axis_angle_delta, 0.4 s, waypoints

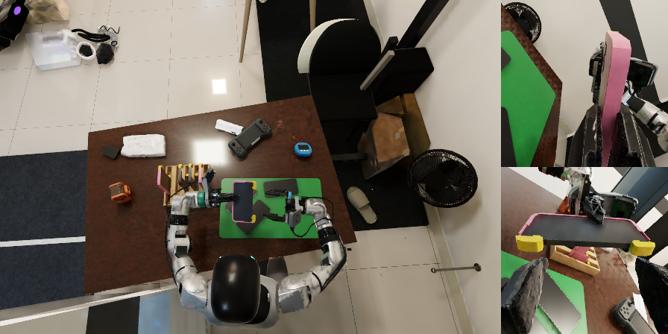R 283 -79 215, 10 99 -5, 84 -5 54, 74. L 310 32 212, 3 -99 11, -52 8 85, 10. Camera 73 -29 1151, 35 1 -94, 0 -100 -1

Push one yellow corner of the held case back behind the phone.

right position: -1.9 3.7 -0.1; rotation: -0.01 0.85 0.53 2.3; gripper: 7.5
left position: 0.0 0.0 0.0; gripper: 0.0
